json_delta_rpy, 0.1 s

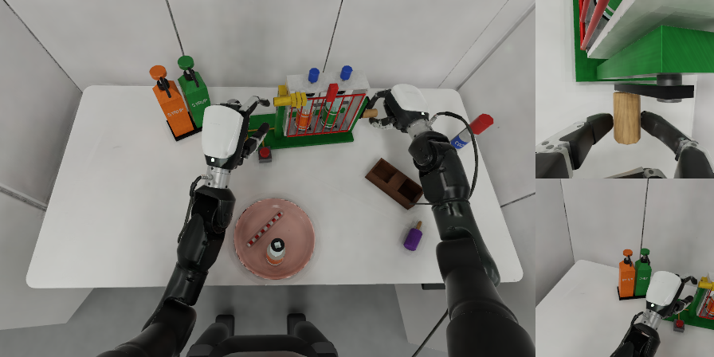R 624 -312 76, 30 29 -91, 94 8 34, 21, tips 6 129 182, 7 172 177, 0 118 110, -25 125 117, -49 124 113. L 518 -13 215, 66 -62 -42, 54 0 84, 34, tips 4 123 190, 4 175 185, 10 119 114, 34 124 118, 58 125 113. Camera 151 2 717, 40 -3 -92, -2 -100 3

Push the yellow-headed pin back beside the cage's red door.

{"right": {"grip": 0.02}, "left": {"position": {"x": 2.8, "y": -0.8, "z": 1.5}, "rotation": {"roll": -1.0, "pitch": -0.2, "yaw": 0.2}, "grip": 0.42}}
